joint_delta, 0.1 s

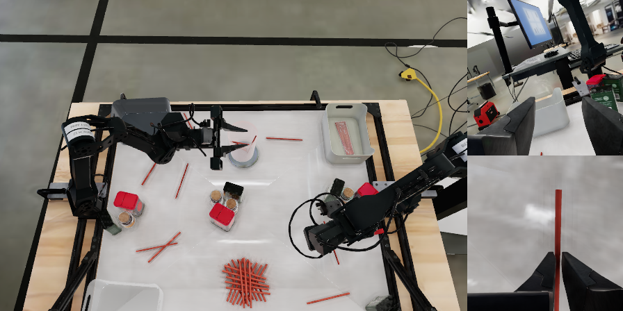R joints 28 83 46 -52 1 105, -104 -258 60, 0 4 -100, 22 -97 -3, 4. L joints 27 112 44 73 29 18, 146 -10 199, -4 -99 10, -94 0 -35, 34. Camera -305 13 1049, 42 0 -91, 0 -100 -1

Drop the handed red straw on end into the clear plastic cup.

R454467541461510466496 L462475484479466583501
